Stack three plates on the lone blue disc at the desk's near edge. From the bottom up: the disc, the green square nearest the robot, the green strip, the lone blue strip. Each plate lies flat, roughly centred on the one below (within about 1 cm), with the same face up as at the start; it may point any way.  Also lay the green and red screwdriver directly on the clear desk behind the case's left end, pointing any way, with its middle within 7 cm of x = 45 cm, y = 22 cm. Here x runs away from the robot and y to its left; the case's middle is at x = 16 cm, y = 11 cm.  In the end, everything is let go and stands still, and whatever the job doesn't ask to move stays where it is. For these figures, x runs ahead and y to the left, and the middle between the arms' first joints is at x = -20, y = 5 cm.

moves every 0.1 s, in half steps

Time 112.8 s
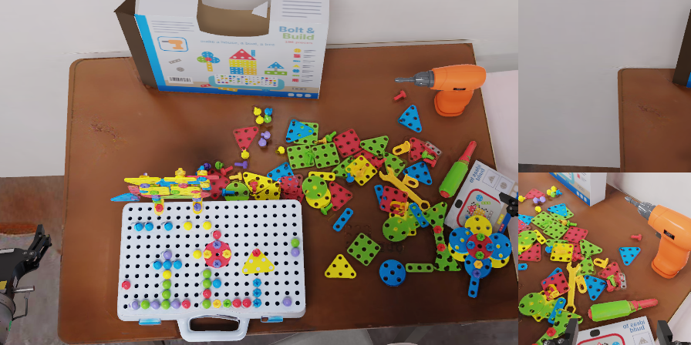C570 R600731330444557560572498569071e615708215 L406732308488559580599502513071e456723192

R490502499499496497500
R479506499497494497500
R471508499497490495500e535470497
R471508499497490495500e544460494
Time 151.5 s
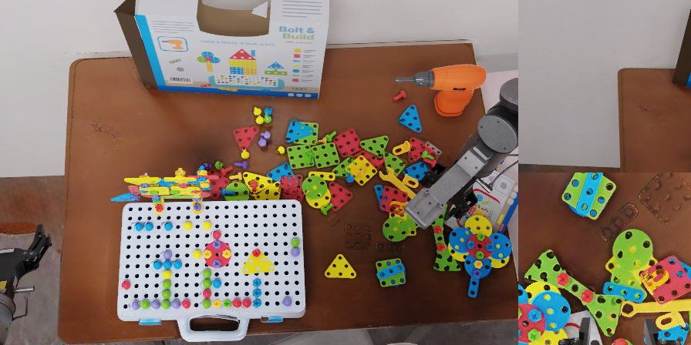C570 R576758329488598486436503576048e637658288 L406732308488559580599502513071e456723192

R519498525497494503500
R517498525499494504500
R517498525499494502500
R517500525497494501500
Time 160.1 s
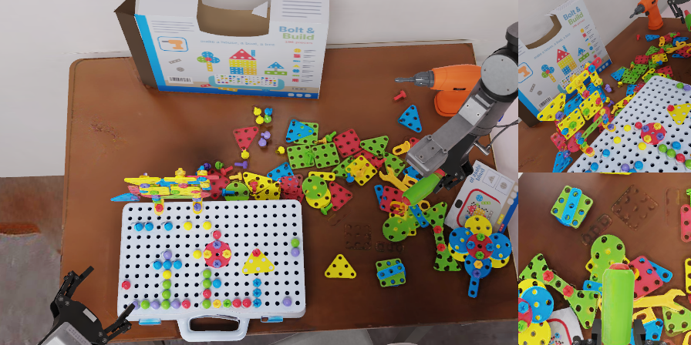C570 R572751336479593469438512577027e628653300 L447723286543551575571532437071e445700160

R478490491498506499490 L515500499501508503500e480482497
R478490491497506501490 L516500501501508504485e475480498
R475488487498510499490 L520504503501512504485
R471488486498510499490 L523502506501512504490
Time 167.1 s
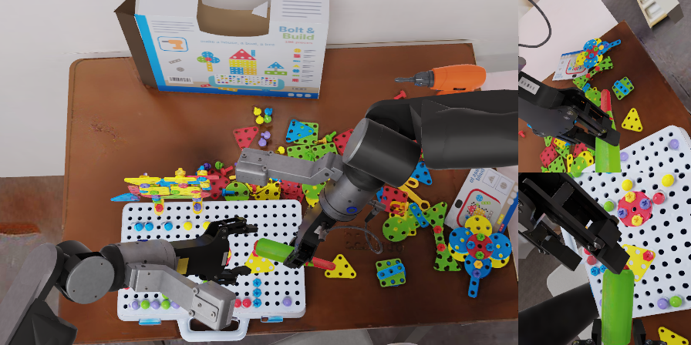C570 R511732300466590472529539587027e608641312 L497727301574563525482554418057e413692212

L523518508
L525518508
L522516505
L518514504
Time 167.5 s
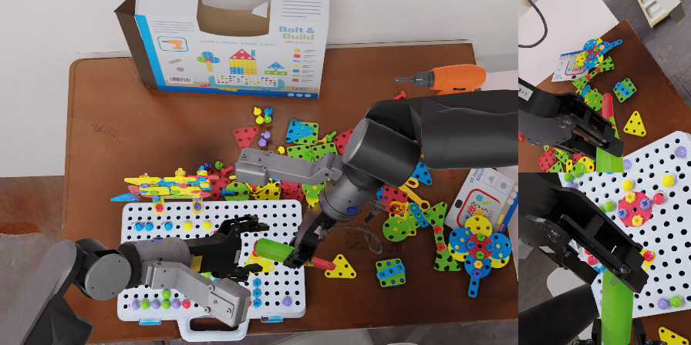C570 R511732300466590472529539587027e608641312 L501730303574563525482554418057e415695214

L513514504
L509508503
L508508503e498496506
L509510503e499496508
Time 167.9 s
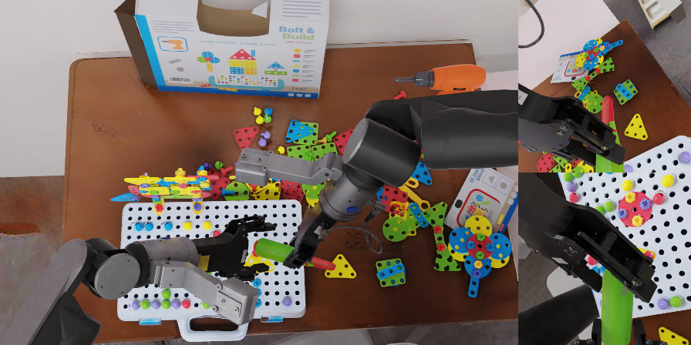C570 R511732300466590472529539587027e608641312 L503732303574563525482554418057e416696215

L509510505
L509508505
L505502504503500499460
L501500503503500499460
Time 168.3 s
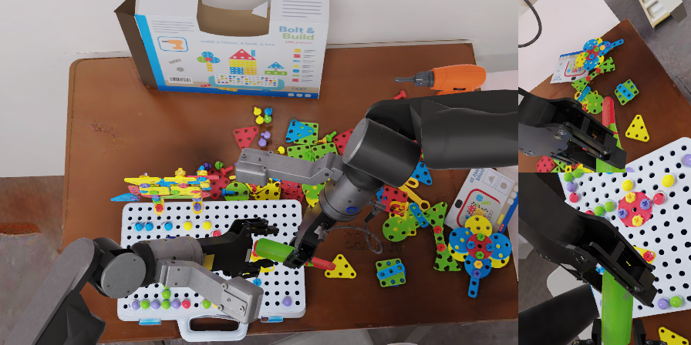C570 R511732300466590472530539587027e608641312 L504733304574563525482554418037e416696216

L500502500500500500471
L499500502500500500487
L499500502500500500487
L499500502500500500487
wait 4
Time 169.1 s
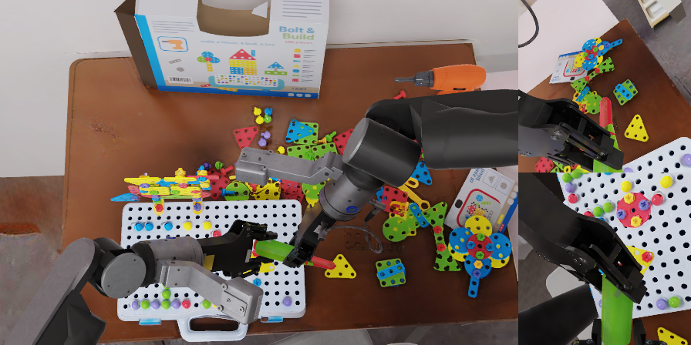C570 R511732301466590472530538587027e608641312 L504734304574563524481554418029e416696216

R499500497498500499536
R499500497498500499536
R499502502500502500527
R500500506502502501509
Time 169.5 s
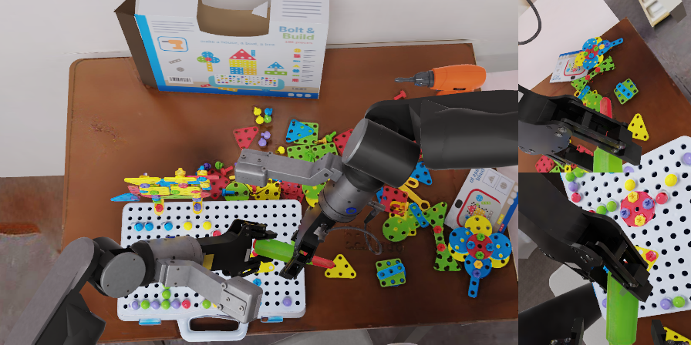C570 R511732300466589471530539587061e608641312 L504734304574563525482554418028e416696216

R501500504
hold
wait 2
R510494501
R519486500
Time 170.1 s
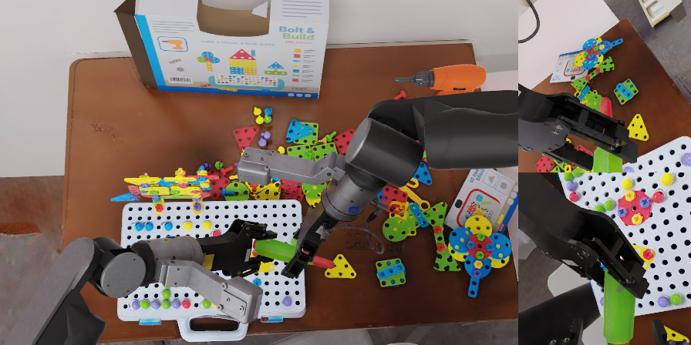C570 R513731300465590472530539587062e609641312 L504734304574563525482554418028e416696216

R523482499
R523482499
R519486500
R519486500
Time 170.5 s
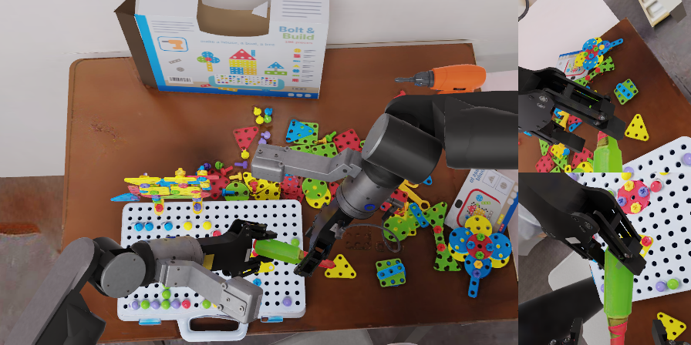C570 R517728300465590472530539587062e614640309 L504734304574563525482554418028e416696216

R523484499e520484484
R523482499e521482482
R525480502
R519484500
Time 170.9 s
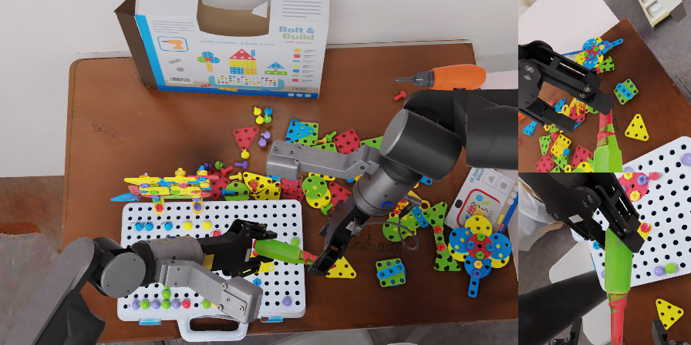C570 R522725300465590472530539587062e618638305 L504734304574563525482554418028e416696216

R508492501
hold
hold
hold
L489490501498496499490
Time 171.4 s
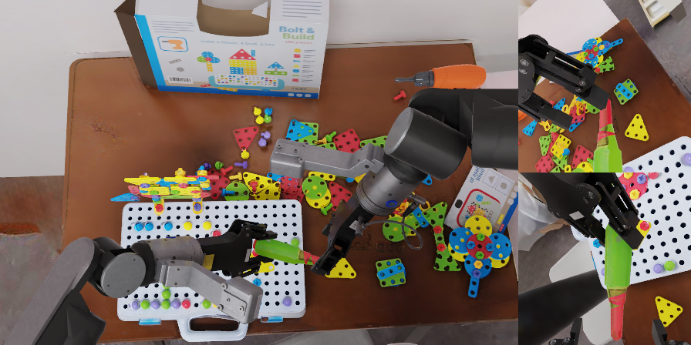C570 R522724300465589472530539587062e620639304 L504733304574562525482554418028e416695216

L479480499496492499490
L456460500492482497490
L439446501491474497490
L421432503488468498490
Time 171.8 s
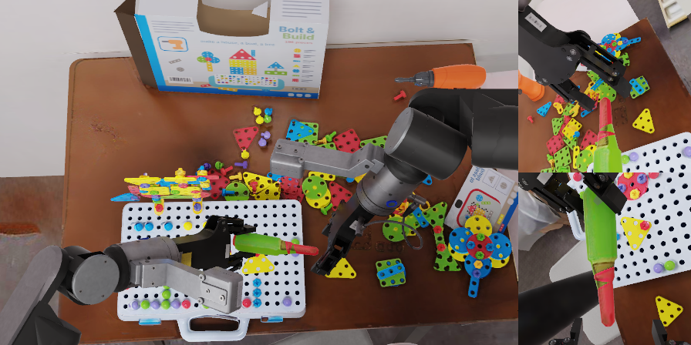C570 R522724300465589472530539587062e620639304 L495724304572562532496549413028e412690210

L415426503487466496490
L410424504488466498490
L409428508488466498490
L419446515490470499490
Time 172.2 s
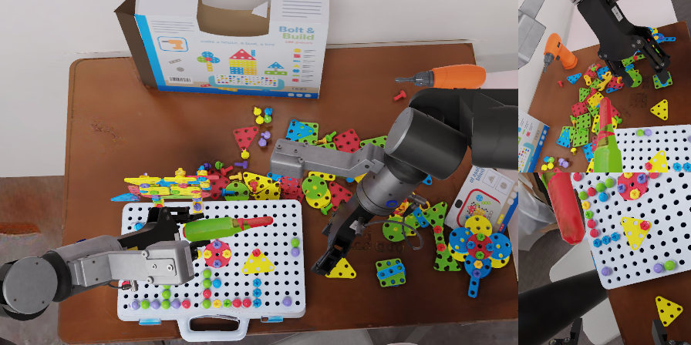C570 R522724300465589472530539587062e620639304 L478710305565564542520539410028e408680202

L427466524492474499490
L437476525492478497490
L437484532492480497490
L435492537492480497490
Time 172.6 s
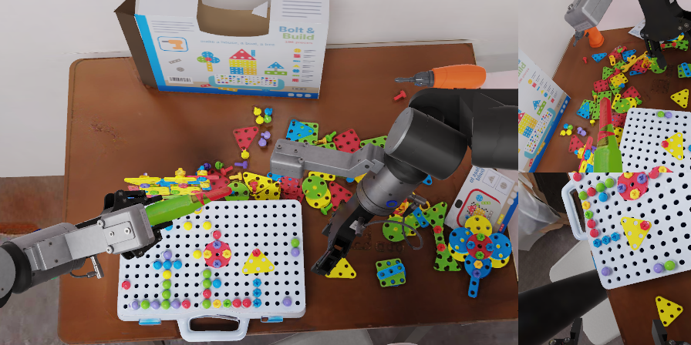C570 R522724300465589472530539587062e620639304 L465706311559566548534533412028e407677201

L435496542492478497490
L460496527496486499490
L461496527496488499490
L448500535494484498490
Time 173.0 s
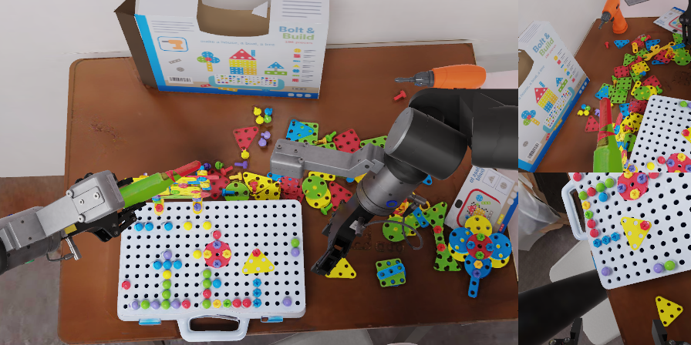C570 R522724300465589472530539587062e620639304 L455706317553567552545529416028e407678204

L437498544492480497490
L459498528494486498490
L461496529497488497490
L447500537495484496490
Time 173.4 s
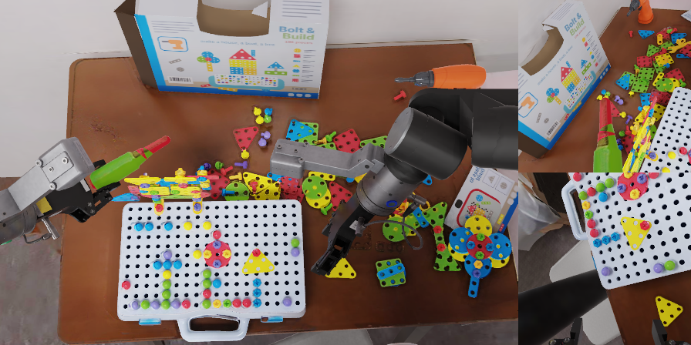C570 R522724300465589472530539587062e620639304 L445706324549568554555525420028e407679208

L435500544492480497490
L459498528494486498490
L461496529494486498490
L448500535492482497490
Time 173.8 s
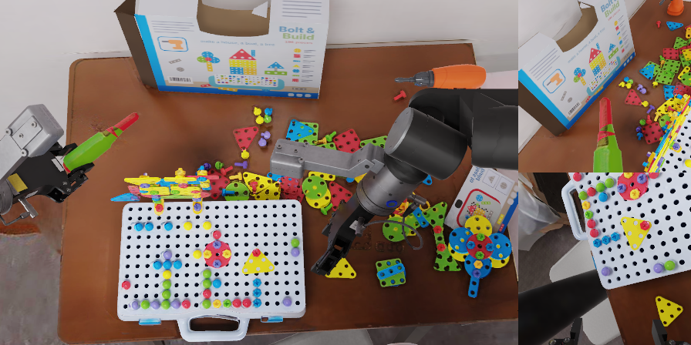C570 R522724300465589472530539587062e620639304 L435707331543571556564520426028e407679214

L439498543493480496490e499486535
L461496527497488497490e497484522
L465510530496486499490
L460526539492480497490
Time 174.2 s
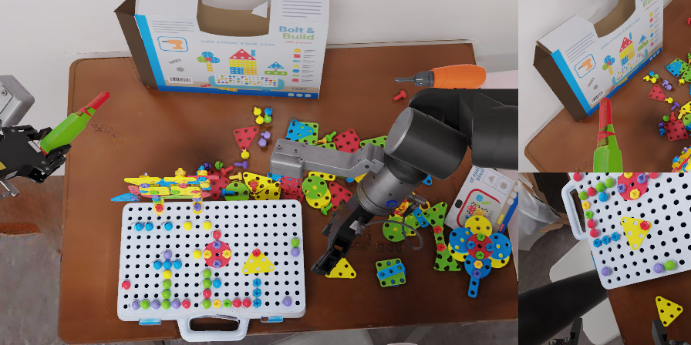C570 R522724300465589472530539587062e620639304 L427707336539572558572516432028e407678218

L465526535492482497490
L484536528492484497490
L495556528492482497490
L502566526493482496490
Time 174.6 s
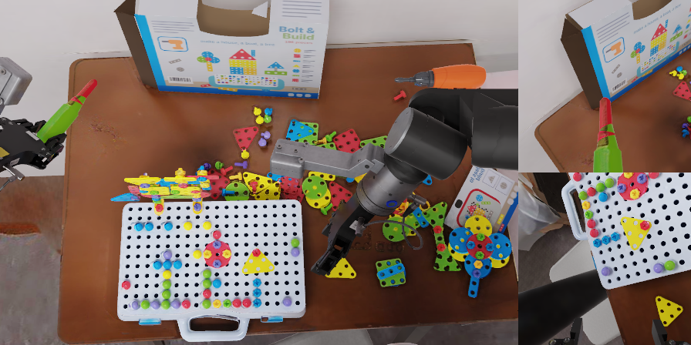C570 R522724300465589472530539587062e620639304 L422717344531575559582511443028e410681225

L506570521493484496490
L508568522493484496490
L512570521492484497490
L510548514494490498490
